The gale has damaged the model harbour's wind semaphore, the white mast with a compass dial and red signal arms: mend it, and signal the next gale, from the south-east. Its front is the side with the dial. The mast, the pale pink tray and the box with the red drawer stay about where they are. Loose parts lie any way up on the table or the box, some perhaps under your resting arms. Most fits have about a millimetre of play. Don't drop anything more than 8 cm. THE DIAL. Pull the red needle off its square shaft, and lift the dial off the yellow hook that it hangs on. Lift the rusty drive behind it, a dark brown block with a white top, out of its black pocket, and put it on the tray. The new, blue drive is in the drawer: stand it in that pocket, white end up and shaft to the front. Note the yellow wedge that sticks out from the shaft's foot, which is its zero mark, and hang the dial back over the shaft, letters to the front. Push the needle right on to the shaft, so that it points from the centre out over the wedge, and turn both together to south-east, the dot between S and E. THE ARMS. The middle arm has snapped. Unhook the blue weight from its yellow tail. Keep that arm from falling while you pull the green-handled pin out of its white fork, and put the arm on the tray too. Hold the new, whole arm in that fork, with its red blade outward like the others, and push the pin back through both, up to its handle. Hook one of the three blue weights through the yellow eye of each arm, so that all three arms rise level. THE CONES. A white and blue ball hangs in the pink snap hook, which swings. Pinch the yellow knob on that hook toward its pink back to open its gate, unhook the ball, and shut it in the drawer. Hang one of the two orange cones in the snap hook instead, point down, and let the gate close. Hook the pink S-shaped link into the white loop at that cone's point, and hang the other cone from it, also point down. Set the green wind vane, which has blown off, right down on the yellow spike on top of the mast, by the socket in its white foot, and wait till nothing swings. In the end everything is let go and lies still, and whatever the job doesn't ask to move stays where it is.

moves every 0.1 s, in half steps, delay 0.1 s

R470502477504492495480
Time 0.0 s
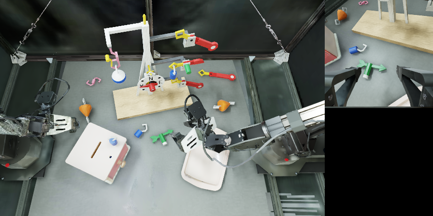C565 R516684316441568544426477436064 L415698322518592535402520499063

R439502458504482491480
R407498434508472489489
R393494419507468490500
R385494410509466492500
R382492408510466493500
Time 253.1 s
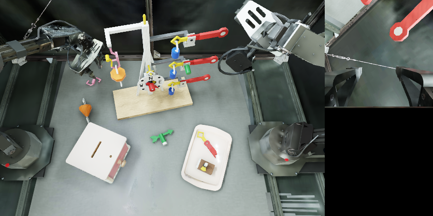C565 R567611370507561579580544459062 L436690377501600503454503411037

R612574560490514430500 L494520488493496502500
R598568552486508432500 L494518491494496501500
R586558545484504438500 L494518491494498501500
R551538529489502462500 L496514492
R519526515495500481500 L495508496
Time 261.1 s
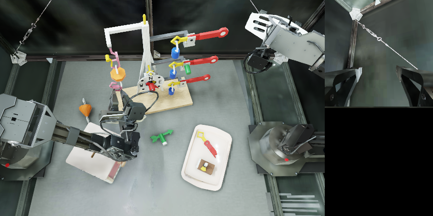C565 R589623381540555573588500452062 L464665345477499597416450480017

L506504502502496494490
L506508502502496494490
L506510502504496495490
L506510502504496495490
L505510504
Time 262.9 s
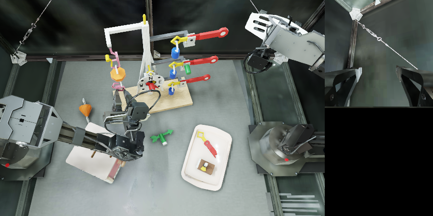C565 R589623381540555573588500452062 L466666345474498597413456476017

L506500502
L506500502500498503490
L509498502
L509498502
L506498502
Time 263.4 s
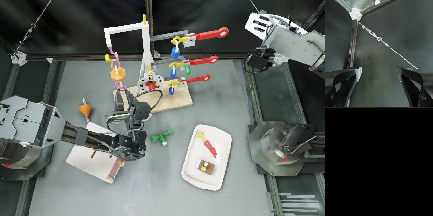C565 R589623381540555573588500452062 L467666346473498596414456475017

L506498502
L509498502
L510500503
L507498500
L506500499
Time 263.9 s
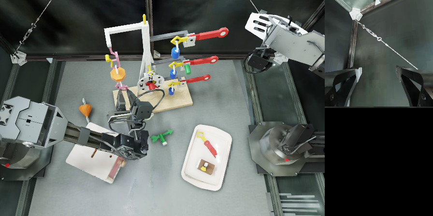C565 R589623381540555573588500452062 L469667346473498596414456475017

L506502502
L506502499
L503502500
L503504500
L504506498500502503490
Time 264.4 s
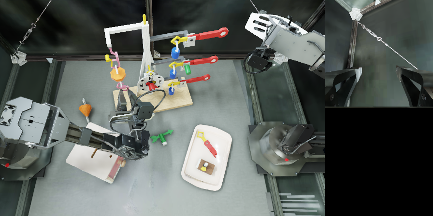C565 R589623381540555573588500452062 L469668346473498596414455475017

L504504498
L501498498499502504490
L500494497497500508490
L498492496496500509490
L497490498497500508490
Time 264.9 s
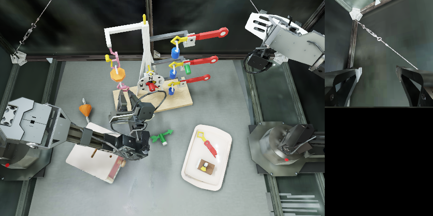C565 R589623381540555573588500452062 L469668346473498596416451475017

L497488498497502508490
L494488495496502512490
L492490497495502516490
L494490495496502515490
L495494496498502513490
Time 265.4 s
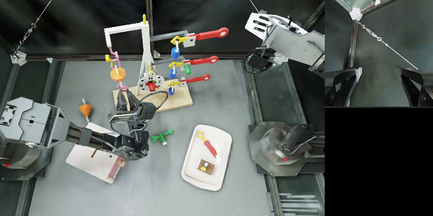C565 R589623381540555573588500452062 L468668346473498596422442477017

L496496495497502510490
L496498495498502513490
L495500496498502513490
L497502498497500510490
L498500496498502506490
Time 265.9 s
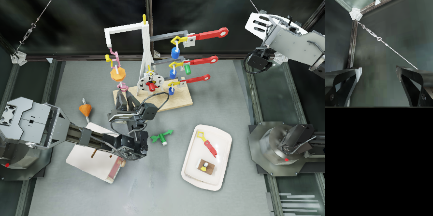C565 R589623381540555573588500452062 L468668346473497596427436478017

hold
hold
L500500497
L501498496
L501498496
L500500497
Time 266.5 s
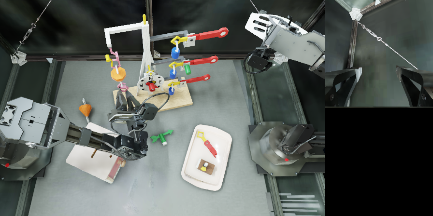C565 R589623381540555573588500452062 L468669346473497596428435478017

hold
hold
hold
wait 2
L500498500500498500514
L500498500500500500514
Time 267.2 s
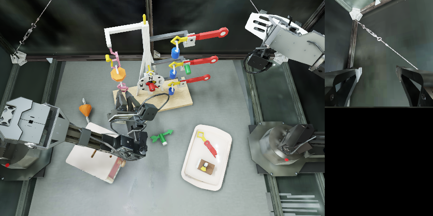C565 R589623381540555573588500452062 L467669346474497596428434478019

L500498500501500498510
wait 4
L503504500502500501500
L506510499
L511506476498500499500
L518500451
L501502456481494508534
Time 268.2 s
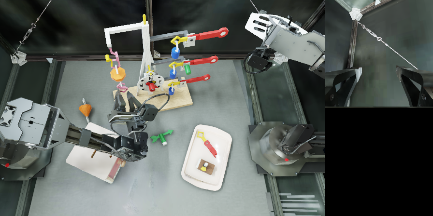C565 R589623381540555573588500452062 L468668343473498596427435478029

L481506473465488519534
L456502494445486526520
L442498504430486530500
L428496505417494540500
L420500507410502549500
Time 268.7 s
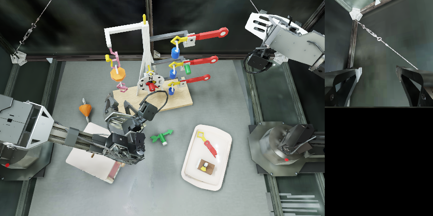C565 R589623381540555573588500452062 L460668339464530588447416507062

L418504503409516557500
L420510499411526561500
L424514495417538560500
L426518494418544558500
L432524496417550553500
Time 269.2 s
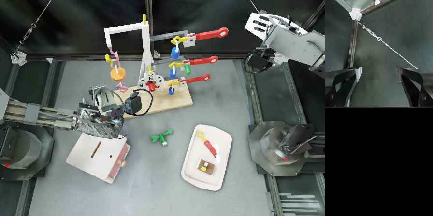C565 R589623381540555573588500452062 L443668338459563566500428569062

L437530497415550549500
L446538502409548537500
L454546505404544527500
L469550514402540511500
L481554518403534499500
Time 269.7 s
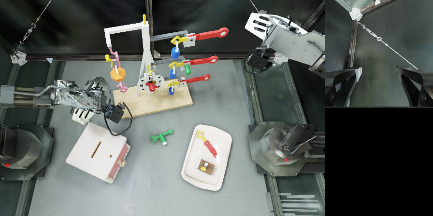C565 R589623381540555573588500452062 L431675339457585530549494587062

L489554522403530489500
L496552522403528482500
L501552521408526475500
L504552518412524473500
L504544511425522470500
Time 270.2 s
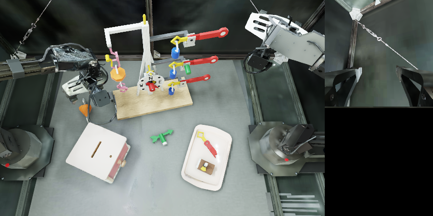C565 R589623381540555573588500452062 L428685344468591475573541556062

L502538504433520469500
L504524501459510479500
L507514500480502490500
L510508500492500497500
L508508499494500498500
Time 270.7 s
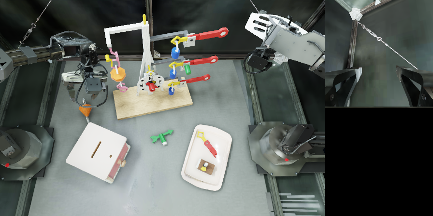C565 R589623381540555573588500452062 L427688345475585454582544537062

L508508499495500496500
L510508497
L507506500
L503504500
hold
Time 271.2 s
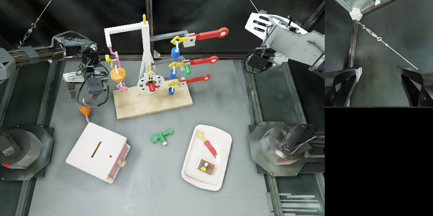C565 R589623381540555573588500452062 L428689345476584452582544536062

hold
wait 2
L495524494496498502500
L488546486492496501500
L484552478492498501500
L482548474
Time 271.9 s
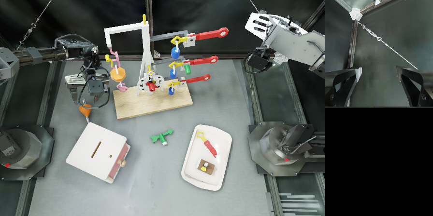C565 R589623381540555573588500452062 L427695344477583450582544536062

L489534479
L492522487500500500500
L494510491
L494504491
L494502491
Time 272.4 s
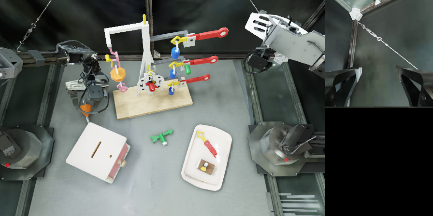C565 R589623381540555573588500452062 L427700342478584450582544536062

L494500491
L494500491
L495500494
L498500496499500502467
L500500497499500502467
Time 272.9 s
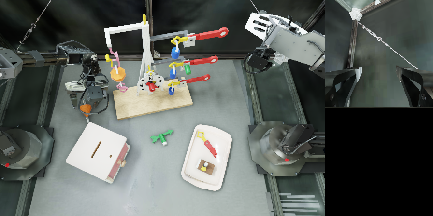C565 R589623381540555573588500452062 L426700341477583449582544536050

L500498497500500500481
L501500498500500500485
L500498500500500500485
L502498501500500500485
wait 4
L504474505504498498490
L507448510505498496490
L513438510508486499490
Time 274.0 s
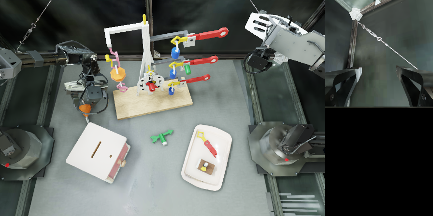C565 R589623381540555573588500452062 L426696341477583449582544536046

L514444508508474503490
L518466503507452508490
L520482503506436512490
L528488506507414518490
L534486508506398522490
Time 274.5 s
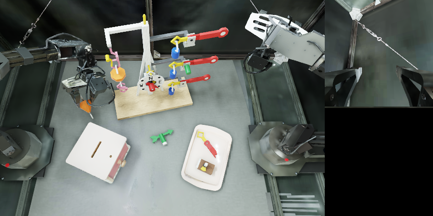C565 R589623381540555573588500452062 L430689341490584447556549567046

L537484508499392524490
L538484506495390524490
L539484505488390526490
L541484506484392528490
L541484506478394529490
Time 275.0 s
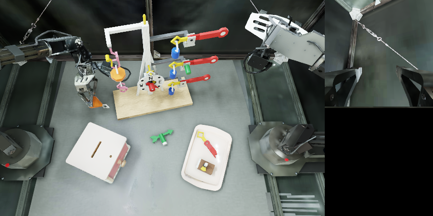C565 R589623381540555573588500452062 L439686341518582446474557578046

L542482507474396528490
L541480509467396527490
L542480507462398527490
L544480508457400527490
L544478508454402528490
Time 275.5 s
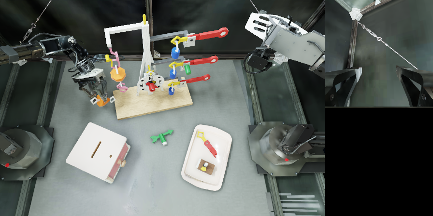C565 R589623381540555573588500452062 L448682341541575449418555514046

L544478508447406527490
L545476507443408525490
L542476507441412525490
L544474508440418522490
L538482509441428518490
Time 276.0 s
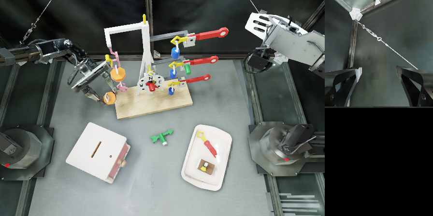C565 R589623381540555573588500452062 L458677341561564454427523436046

L536490505442436516490
L522496504464462511490
L510500503485484503490
L503504502496496502490
L500506503
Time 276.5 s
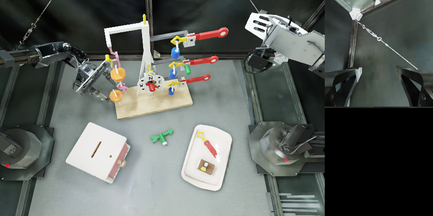C565 R589623381540555573588500452062 L463675342569558457446501416046

L500506503
L500506503
L502504501
hold
hold
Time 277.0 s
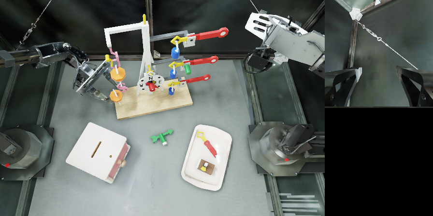C565 R589623381540555573588500452062 L463675342569558457447500415046

hold
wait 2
L503500500498502499490
L506498502497504498490
L506498505495506496490
L508494506495506496490
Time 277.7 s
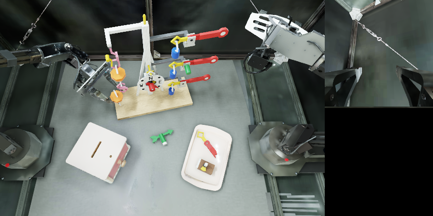C565 R589623381540555573588500452062 L463676342568557454445498416046

L508494506496506495490
L510494507496506495490
L510494507498506496490
L505494506
L502494504
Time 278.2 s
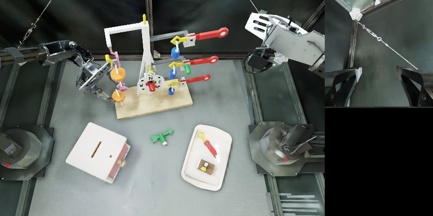C565 R589623381540555573588500452062 L465676342567554450442496419046

L500496503
L500496503
L500496503
L500498503
L500496503
hold
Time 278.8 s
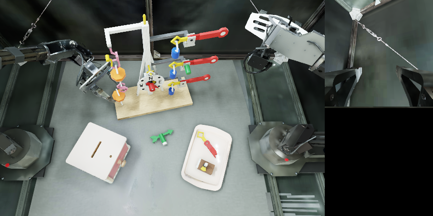C565 R589623381540555573588500452062 L465675342567554449441497419046

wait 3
L503500502
L506500502499500502490
L508500503
L506502502
L507504500
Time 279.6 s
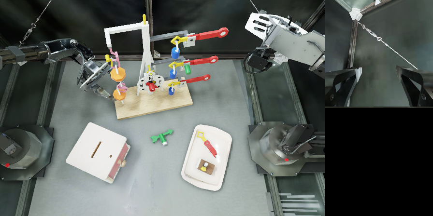C565 R589623381540555573588500452062 L466675344567554450442497419046

L508502499
L508502499
L507502500
L508502499
L510502500
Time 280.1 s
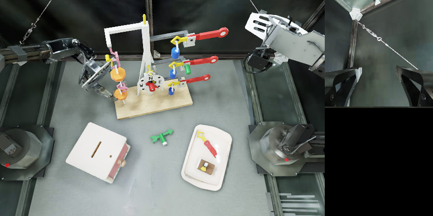C565 R589623381540555573588500452062 L467675344567554449441497419046

L510502500
L508500499
L508502499
L508506499
L507508500
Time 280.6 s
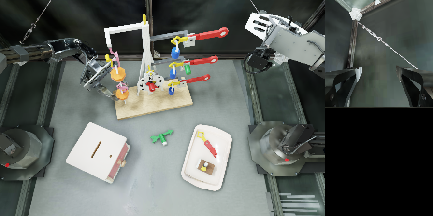C565 R589623381540555573588500452062 L468676344567554449441497419046

L507506500
L507506498
L504506498
L504504498498510499490
L505504496498520499490
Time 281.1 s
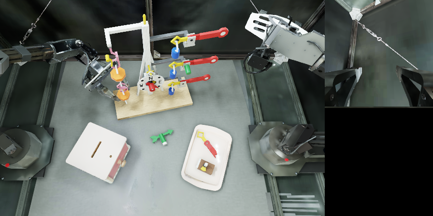C565 R589623381540555573588500452062 L469677344566554448440496420045

L502504497498526499490
L502504497500526500490
L502504497500526500490
L502504497500526500490
L504502495500518500490
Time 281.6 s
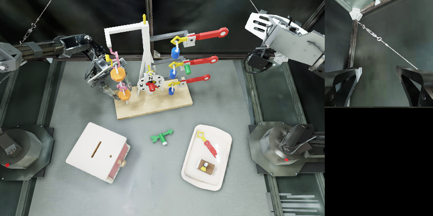C565 R589623381540555573588500452062 L469678344555553436426496433045

L502500497500510500490
hold
hold
hold
hold
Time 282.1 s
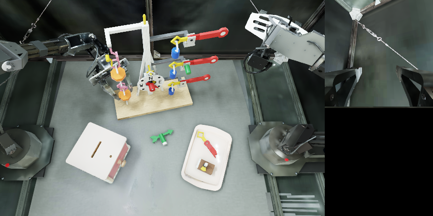C565 R589623381540555573588500452062 L469678344552553434423496436045

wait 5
L500498500500500500518
L498500499500498500518
L500500500500500500513
hold
hold
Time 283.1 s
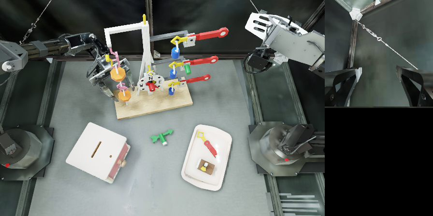C565 R589623381540555573588500452062 L469678344552553434423496436062

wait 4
L499492502501498498500
L499486504
L485474519504498498500
L471462535
L461462541508502496473
L459468537512504494473
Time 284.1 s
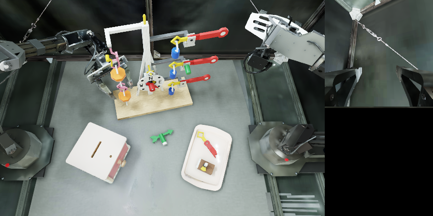C565 R589623381540555573588500452062 L466674347552554434423497437051

L467476520522512487485
L474482511533516483500
L476484505537518481500
L473488502537520481500
L474492498537522481500
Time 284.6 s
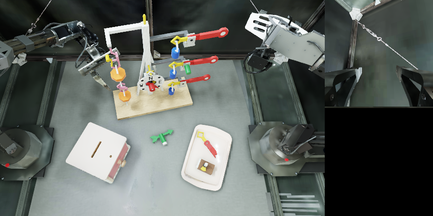C565 R589623381540555573588500452062 L461671349551561440416521450036

L475492496536524482500
L477494497537522485500
L477494497538524483500
L479494494536526482500
L480494493535528484500
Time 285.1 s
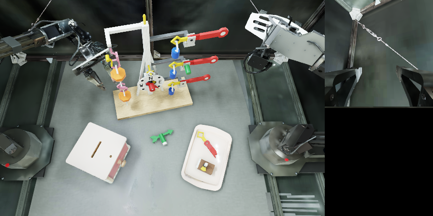C565 R589623381540555573588500452062 L456669349549570448413544476036

L482494491534528485500
L483496489534530485500
L483494489532530484500
L483496489532530484500
L484496491531530486500
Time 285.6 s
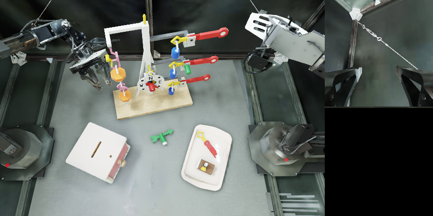C565 R589623381540555573588500452062 L453668347547576455418557509036

L488496489532532487500
L488498489532534487500
L487498488532534487500
L488498489530534487500
L489498492530534487500
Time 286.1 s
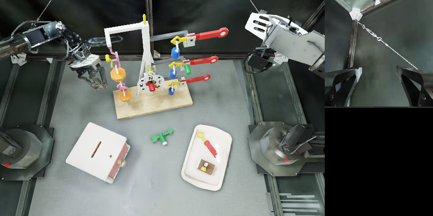C565 R589623381540555573588500452062 L450666344545581462431558544036

L488498489528536489500
L490498487528536489500
L491500488528536489500
L490500490528536489500
L493500490528536489500
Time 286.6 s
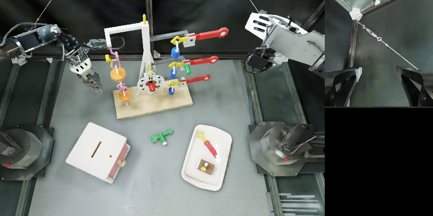C565 R589623381540555573588500452062 L448665342542585468454551572036

L493500490527536491500
L494500488527538491500
L494500488527538491500
L497500490524538491500
L499504492523538493500
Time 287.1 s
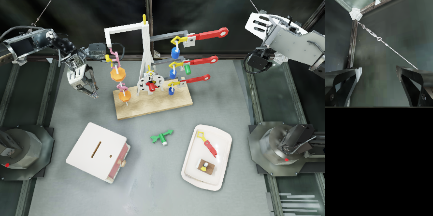C565 R589623381540555573588500452062 L447664339541587473482536591036

L500506497515524497500
L500506500507510498500
L499504502
L499504502
L500504503
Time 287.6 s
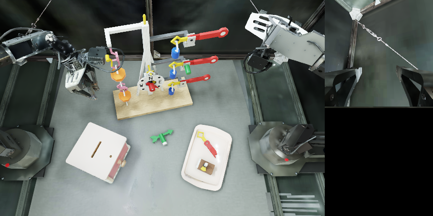C565 R589623381540555573588500452062 L447664338540588474493531595036

L500506503
L500504503
hold
hold
hold
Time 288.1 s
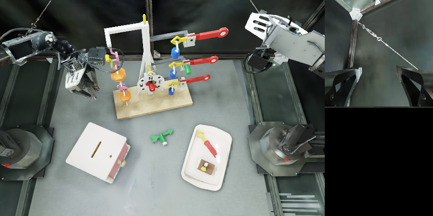C565 R589623381540555573588500452062 L447664338540588475493530595036

hold
L498500496508514499500
L499498492516528495500
L500496487523538493500
L501492483524540491500
L501492483523540493500
L499492484523540493500
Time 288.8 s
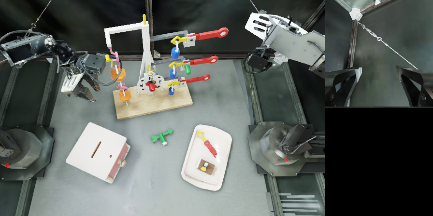C565 R589623381540555573588500452062 L447664336538590478521516597036

L502494484523540493500
L503494482523540493500
L505494484524540495500
L505494484524540495500
L509490484523542493500
